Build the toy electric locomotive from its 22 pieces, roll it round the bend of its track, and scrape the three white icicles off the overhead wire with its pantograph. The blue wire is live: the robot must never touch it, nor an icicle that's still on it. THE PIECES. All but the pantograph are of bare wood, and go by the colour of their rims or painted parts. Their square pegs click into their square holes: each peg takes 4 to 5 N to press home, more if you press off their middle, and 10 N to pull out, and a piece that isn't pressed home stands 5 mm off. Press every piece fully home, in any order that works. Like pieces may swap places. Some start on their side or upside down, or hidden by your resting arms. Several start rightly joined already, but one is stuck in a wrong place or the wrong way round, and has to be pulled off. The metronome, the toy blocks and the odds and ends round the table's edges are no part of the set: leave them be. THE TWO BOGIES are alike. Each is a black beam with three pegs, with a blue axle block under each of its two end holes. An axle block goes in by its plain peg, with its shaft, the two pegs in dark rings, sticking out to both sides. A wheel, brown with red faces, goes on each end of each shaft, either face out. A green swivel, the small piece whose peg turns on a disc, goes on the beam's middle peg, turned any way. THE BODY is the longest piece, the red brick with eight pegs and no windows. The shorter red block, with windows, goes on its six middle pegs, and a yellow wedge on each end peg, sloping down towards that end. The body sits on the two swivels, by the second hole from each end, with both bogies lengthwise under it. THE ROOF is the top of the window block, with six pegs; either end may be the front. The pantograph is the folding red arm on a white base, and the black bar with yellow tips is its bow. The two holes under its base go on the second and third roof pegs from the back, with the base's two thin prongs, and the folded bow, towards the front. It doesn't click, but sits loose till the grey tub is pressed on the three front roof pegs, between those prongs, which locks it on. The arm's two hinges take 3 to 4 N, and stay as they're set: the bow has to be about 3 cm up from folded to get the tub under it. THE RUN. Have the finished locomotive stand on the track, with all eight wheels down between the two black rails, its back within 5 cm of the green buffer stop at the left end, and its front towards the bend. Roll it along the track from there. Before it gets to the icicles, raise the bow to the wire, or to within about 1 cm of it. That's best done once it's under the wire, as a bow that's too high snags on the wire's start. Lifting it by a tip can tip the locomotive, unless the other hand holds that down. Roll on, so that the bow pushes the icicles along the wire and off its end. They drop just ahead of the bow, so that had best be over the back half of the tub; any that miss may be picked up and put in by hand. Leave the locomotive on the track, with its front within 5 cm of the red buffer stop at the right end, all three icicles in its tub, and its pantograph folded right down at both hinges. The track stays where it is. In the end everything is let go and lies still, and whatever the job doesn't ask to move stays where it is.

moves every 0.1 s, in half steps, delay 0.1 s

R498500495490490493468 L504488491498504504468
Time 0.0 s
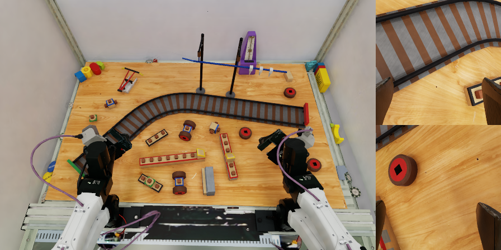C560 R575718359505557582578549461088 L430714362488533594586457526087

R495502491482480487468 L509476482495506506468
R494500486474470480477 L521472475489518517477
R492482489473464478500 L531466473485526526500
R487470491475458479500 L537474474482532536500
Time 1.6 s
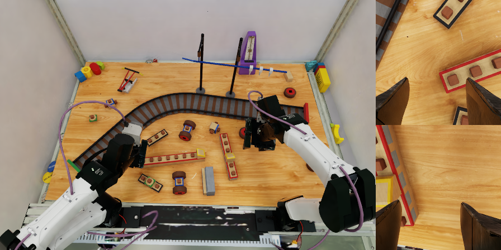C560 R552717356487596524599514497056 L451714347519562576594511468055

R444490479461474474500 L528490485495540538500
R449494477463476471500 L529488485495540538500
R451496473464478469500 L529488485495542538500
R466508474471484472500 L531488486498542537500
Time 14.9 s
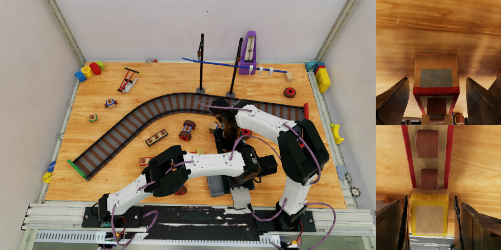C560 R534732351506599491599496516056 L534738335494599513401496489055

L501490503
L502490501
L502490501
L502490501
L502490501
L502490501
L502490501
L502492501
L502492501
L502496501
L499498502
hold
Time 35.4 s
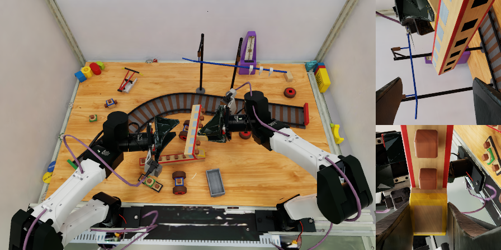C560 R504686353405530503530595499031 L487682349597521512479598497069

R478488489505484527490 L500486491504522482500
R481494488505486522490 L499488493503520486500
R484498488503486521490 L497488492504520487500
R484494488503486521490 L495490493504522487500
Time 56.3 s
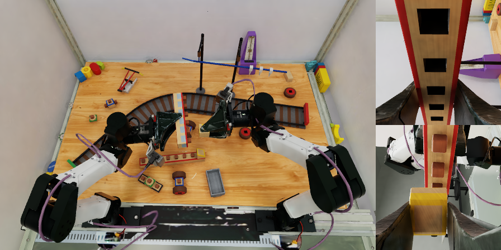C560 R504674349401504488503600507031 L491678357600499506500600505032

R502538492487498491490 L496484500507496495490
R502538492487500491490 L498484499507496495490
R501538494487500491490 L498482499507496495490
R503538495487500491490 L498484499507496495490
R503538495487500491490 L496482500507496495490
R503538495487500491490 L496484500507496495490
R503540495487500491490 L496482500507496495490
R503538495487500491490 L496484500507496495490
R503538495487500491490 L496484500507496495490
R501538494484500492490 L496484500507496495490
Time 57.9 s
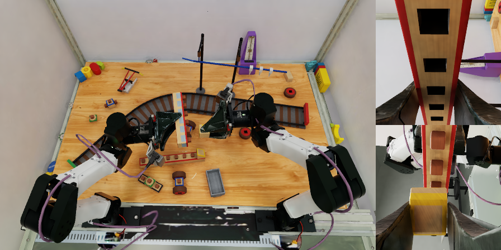C560 R504674349401504487503600507031 L491678357600499507501600505032

R503536495486500493490 L496486498506498496490
R503536495486500493490 L499486497506498496490
R501536494486500493490 L499486497506498496490
R501534494486500493490 L499486497506498496490
R502530496487500494490 L498486499506498496490
R501524498490500493490 L497486501506498496490
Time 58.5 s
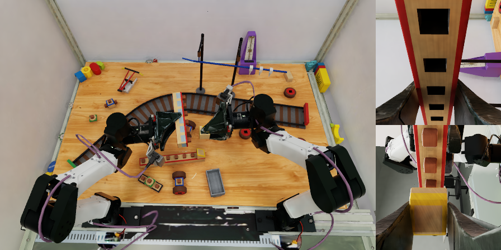C560 R504676348401504487504600506031 L491678357600499507501600506032

R501524498490500493490 L497488501504498495490
R501524498490500493490 L497488501504498495490
R501524498489500495490 L498488499
R501522498489500495490 L498490499
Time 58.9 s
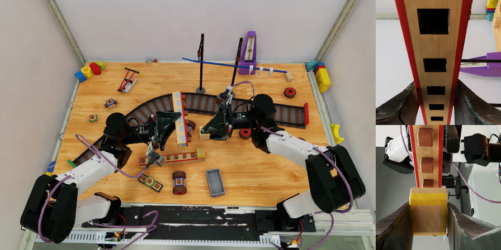C560 R504676348401505487504600505031 L491677357600498507501600507032

R501522498489500495490 L498492499
R501522498489500495490 L498492499
R512514499492502494490 L498492499
R525508499493504492490 L498492499
R535520506500512482490 L497492501
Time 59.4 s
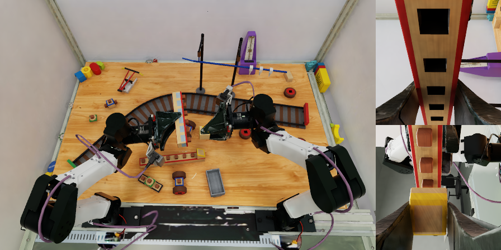C560 R504676348401505487505600505031 L491677357600498507501600507032

R543534512509522473490 L497492501
R537554516514524462490 L497492501
R532568520516526454490 L498492499
R527574527518522449490 L498492499
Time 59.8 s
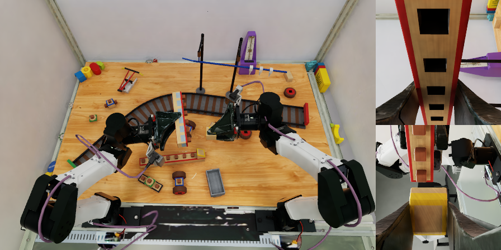C560 R510678349401514496514599510031 L491677357600498507502600507032

R527580527518520444490 L500492500
R529578523519514443490 L499492502
R531576519520510441490 L499494502
R531572515521504439490 L499494502
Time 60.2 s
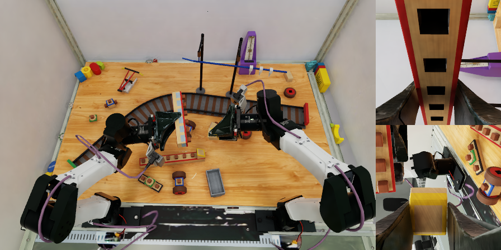C560 R513686353407536508536591518031 L491677357600498507502600507032

R529572514519498438490 L499494502
R528572511516492436490 L499494502
R527574509513488437490 L499494502
R530574506511486436490 L499496502
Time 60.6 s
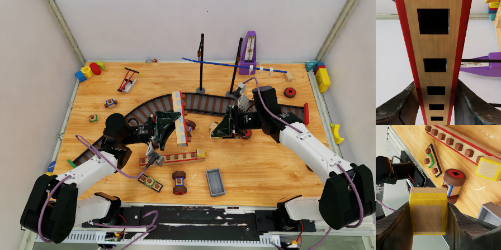C560 R516692356418556515558577528031 L491676357600497508502600507032

R532570502511482436490
R532564502510480438490 L499496502
R532562502510476438490
R532560502508474439490
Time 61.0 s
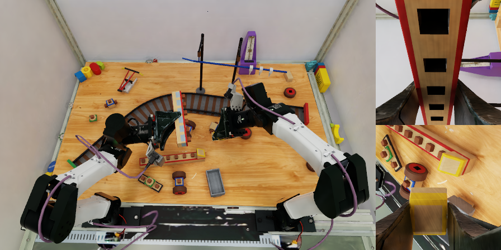C560 R518700358434574514573557538031 L491676357600497508502600508032

R535558502505470440490
R535554502504468442490
R536552500502466441490
R538550496501464443490
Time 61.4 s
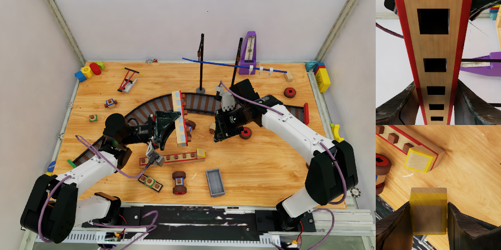C560 R520707360452587512579536550031 L491676357600497508503600508032

R536550495500464442490
R538550494499462444490
R538548494496460445490
R540548495495458446490
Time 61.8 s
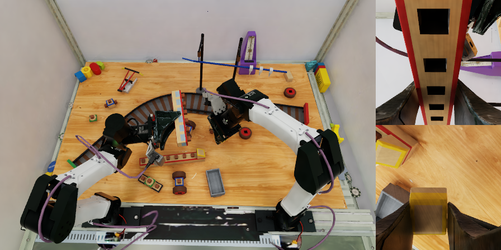C560 R522713361472595508576517563031 L491676357600496508503600508032

R540546495493458445490
R540550495491456446490
R538550494491456446490
R537554493489460454490
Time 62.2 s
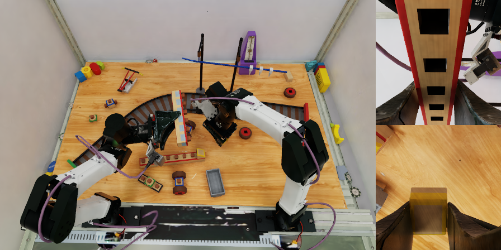C560 R524721362490599505565503576031 L491676357600496508503600508032

R536552491490468462490
R533546492489474468490
R529536492491480473490
R523534489493484479490
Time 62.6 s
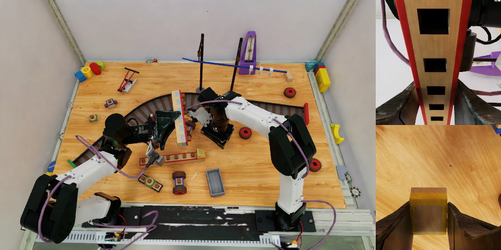C560 R526728362503600503554496584031 L491676357600496508503600508032

R520530487493488483490
R518530486494492486490
R519534485491494487490
R520540481489494486490
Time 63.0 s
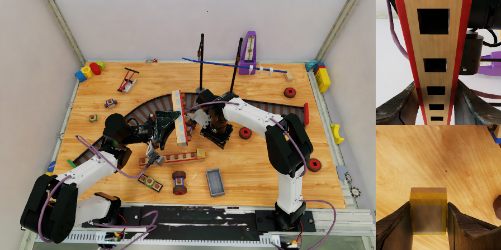C560 R526730363505600504551494586031 L491676357600496508503600508032

R519540480489494486490
R520536478489494486490
R520530478489496486490
R520524478491496487490
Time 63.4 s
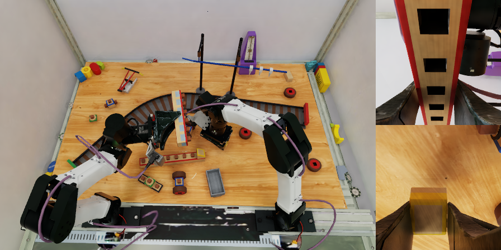C560 R526733363506600504550494586031 L491676357600496508503600508032

R520522478491496487490
R521522479489496486490
R520520478489496486490
R520520478489496486490
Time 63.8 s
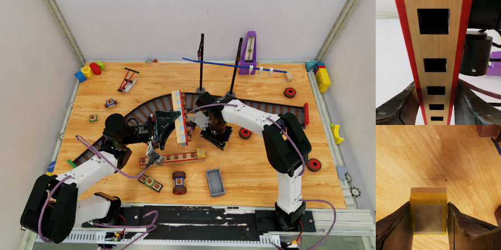C560 R526734363506600504550494586031 L491676357600496508503600508032

R520518478489496486490
R521518479488496488490
R520518478488496488490
R520518478488496488490
R520518478488496488490
R520518478488496488490
R520518478488496488490
R520516478490496488490
R518510482492496489490
R514504485495498493490
R510502489496498494490
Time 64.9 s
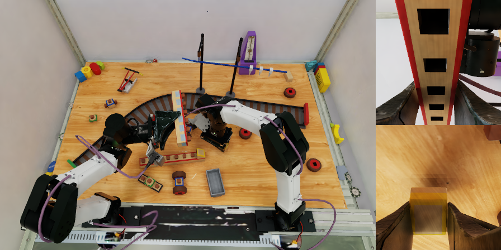C560 R527736362508600502549494587031 L491676357600496508503600508032

R510502489496498494490
R508502488496498494490
R508502488495498496490
R508502488495500496490
R510502489495500496490
R510502489495500496490
R510502489495500496490
R510502489495500496490
R510506489496500498490
R510512489498500499490
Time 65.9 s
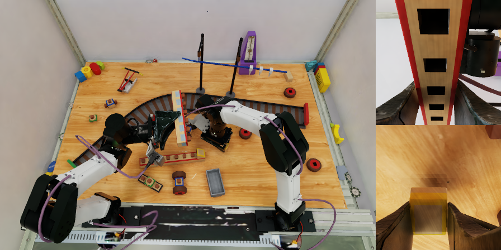C560 R527736362509600502548494587031 L491676357600496508503600508032

R508516493501502503490
R502514501504502506490
R496510507508502511490
R491506513511502514490
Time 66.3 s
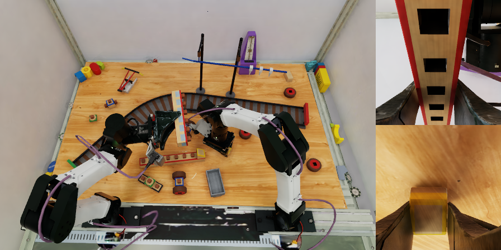C560 R530739358512599498548496588031 L491676357600496508503600508032

R488504514511502514490
R490504515508502511490
R490504515506502510490
R488504514506502510490
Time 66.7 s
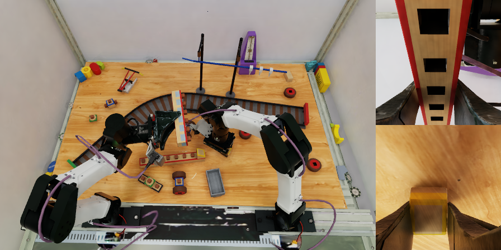C560 R530739358511599500548495587031 L491676357600496508503600508032

R488504514506502510490
R490504515506502510490
R490504515506502510490
R488504514506502510490
R493502510504502506490
R497500505503500504490
R500498500500500500490
hold
R500498500500500500526
R501498503499502502526
R501498503501502503522
hold
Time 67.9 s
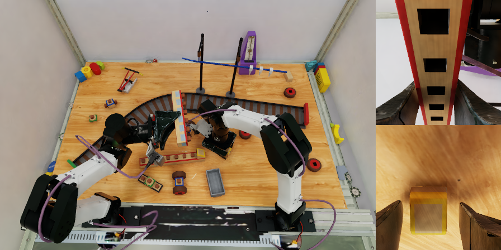C560 R530739358510599500548495587054 L491676357600496508503600508032

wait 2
R499496502
R497496501
R496496503
R496496503
R498496504
R498496504
R496496503
R496496503
R498496504
R498496504
R498496504
R498496504
R498496504
R498496504
R498496504
R499496502
R498496504
R499496502
R498496504
R498496504
R499496502
R499496502
R498496504
R498496504
R499496502
R499496502
R498482504 L494502495499502502490
R498466504 L489502490
R507452495496506505500 L511504478498508504490
R514440489492512512500 L532502467498512504490
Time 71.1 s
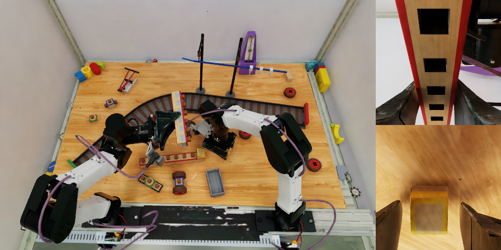C560 R531739357511599499548495587055 L491677357600497508502600506032

R523442476488522521515 L557500457497516505490
R529448463481530529515 L571500450497518505490
R529460450477534533511 L565494463500512504490
R531472433469536532500 L558486477503508504490
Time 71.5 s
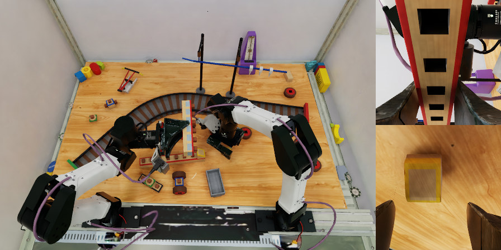C560 R536733356503600494557503582069 L498680349600501499499600501032

R520478432468538533500 L537482493
R510476434471538537500 L521480503
R495474446477540538500 L508476506508498497490
R483472458482544540500 L505474507509498495490
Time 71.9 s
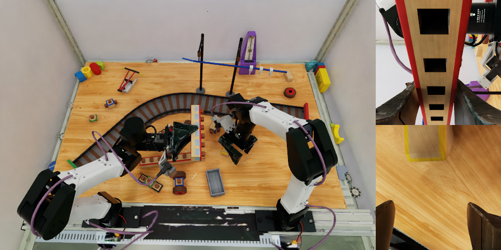C560 R542731348488598482569521569069 L504682347600504496496600499032

R468472475489546541500 L505472503509500495490
R457474488493546541500 L505472503509500495490
R448472506499548542500 L506472501509502495490
R444470519504548542500 L506470501509502495490
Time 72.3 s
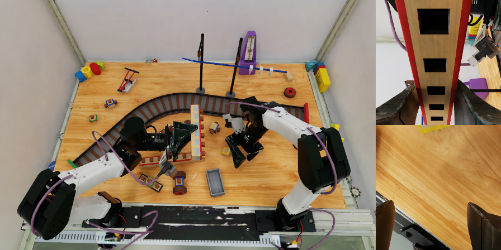C560 R542728343470593480577536552069 L504682348600504497496600499032

R441466529505548545500 L506470501509502495490
R439462534505548545500 L506470501509502495490
R436456540506546547500 L506470501509502495490
R435450542505546549500 L506470501509502495490
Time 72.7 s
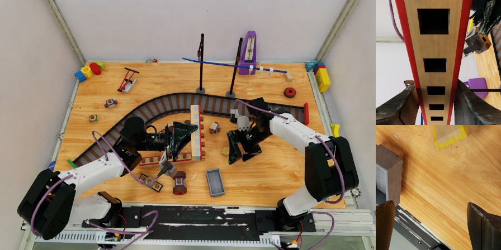C560 R537726346453588490581548535069 L503682348600505497495600499032

R434440543506544552500 L506468501510502494490
R435434546508542553500 L506468501510502494490
R436422544508538557500 L506468501510502494490
R437414542507534559500 L506468501510502494490
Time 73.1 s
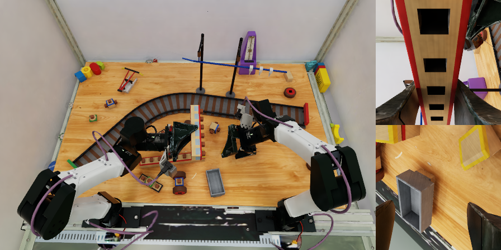C560 R531721350437578503577561519069 L503683348600505497495600499032

R439402537505528563500 L506466501510502494490
R441394533505524563500 L506468501510502494490
R446386523503518566500 L504470500510502494490
R451378514503514566500 L504474500507502495490
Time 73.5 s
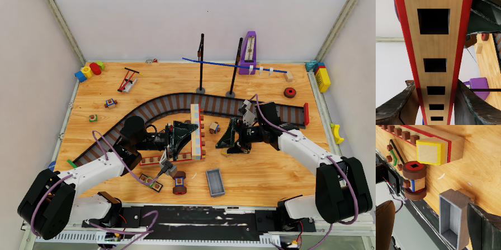C560 R524712354422562514563577508069 L504682348600505497495600499032

R456372499500508567500 L504474500507502495490
R461366488500502567500 L504474500507502495490
R471392486503498553500 L504474500507502495490
R477394473502492550500 L504474500507502495490
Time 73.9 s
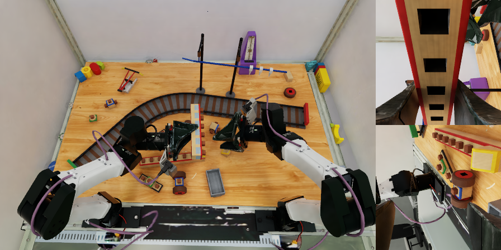C560 R520699354410540520541591501069 L504682348600504497496600500032

R482396464501488547500 L503478499507502495490
R485406462501488543500 L502484496506502496490
R490410457503484539500 L502494496
R490418457504484533500 L502498496
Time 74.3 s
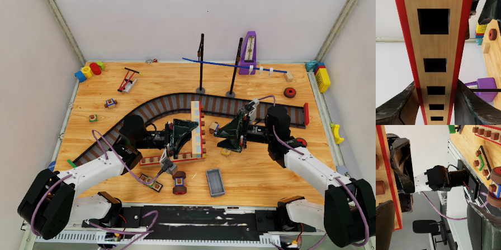C560 R518689351405523519523597498069 L504679348600503498498600502032

R493428456503482530500 L502498496
R492436458503484526500 L502498496
R493448463506486521500 L502498496
R486460473505488516500 L502498496
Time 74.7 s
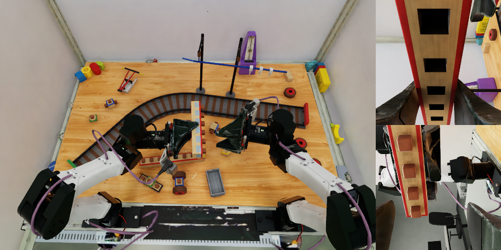C560 R517681347402511515511599497069 L504679348600502497498600502032

R483468480508490511500 L502498496
R478476485507492508500
R478482491505494507500
R477482497505496507500
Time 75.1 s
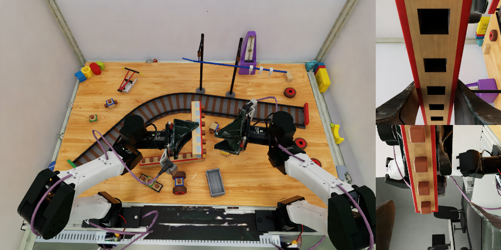C560 R515678344401508511507600497069 L504679348600502497498600503032

R479484503505498507500
R484484505506500505500
R488480505508502506500
R493480505509502504500
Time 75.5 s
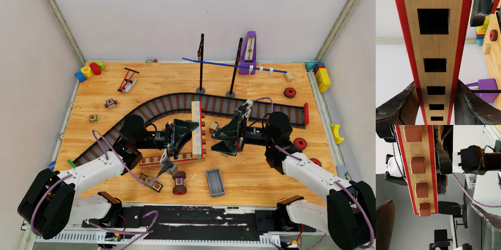C560 R513679343401507508507600496069 L504679348600502497498600503031

R493480505509502504500
R494480504509502504500
R494480504509502504500
R494480504509502504500
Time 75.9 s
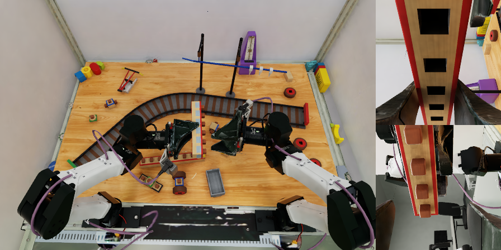C560 R513679343401507509507600496069 L504679348600502497498600503031

R494480504509500504500
R495480502509500504500
R495480502509500504500
R495480502509500504500
R495480502509500504500
R495480502509500504500
R495480502509500504500
R496482503506500505500
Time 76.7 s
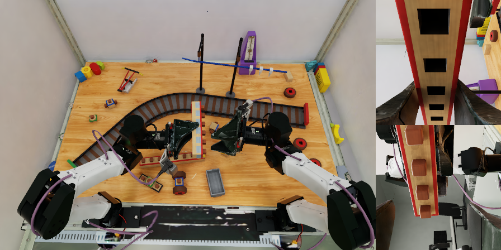C560 R513678343401507509507600497069 L504679348600502497498600503031

R497484505505502504500
R497488505
R497492505
R498496504
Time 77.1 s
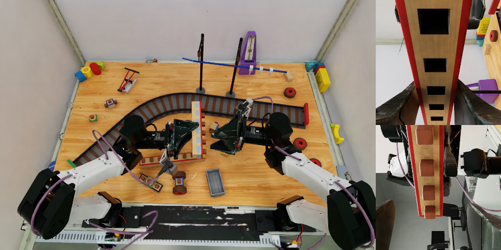C560 R512677343401505509505600500069 L504679348600502497498600503031

R500496504
R500496504
R500498504
R500498504
R500498504
R500498504
R483496507
R469496509500500500500
R471496510
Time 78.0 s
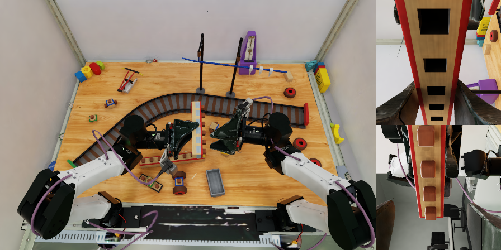C560 R511677343401505509505600500069 L504679348600502497498600503031

R470492512504500500500
R472490515
R471490515
R479492512
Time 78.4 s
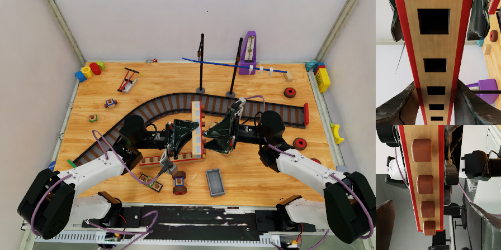C560 R506677344400505508505600499069 L504679348600502497498600503031

R483494512506502501500
R484492510506502501500
R479492510506502501500
R480492508506502501500
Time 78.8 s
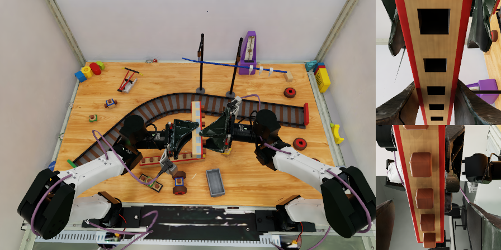C560 R503677345400505508505600499069 L504679348600502497498600503031

R479492510506502501500
R484492510506502501500
R489492508506502501500
R496494507507502499500
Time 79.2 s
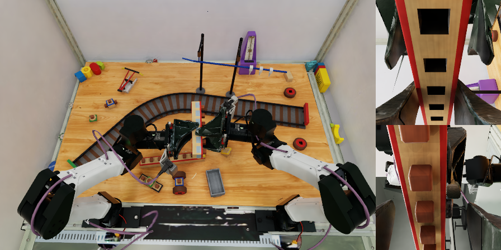C560 R501677345400505508505600499069 L504679348600502497498600503031

R499494506506502501500
R498494504506500501500
R498494504506500501500
R498494504506500501500
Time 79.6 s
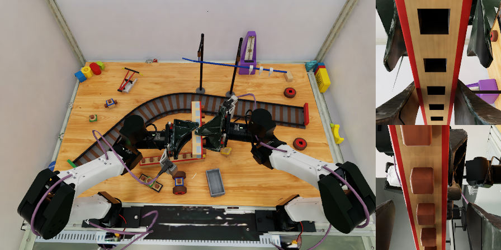C560 R500677345400505508505600499069 L504679348600502497498600503031

R498496504
R498496504
R498496504
R498496504
R498496504
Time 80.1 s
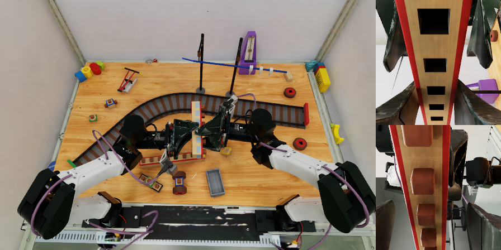C560 R500676346400505508505600499069 L504679348600502497498600503031

R499496502
R499496502
hold
hold
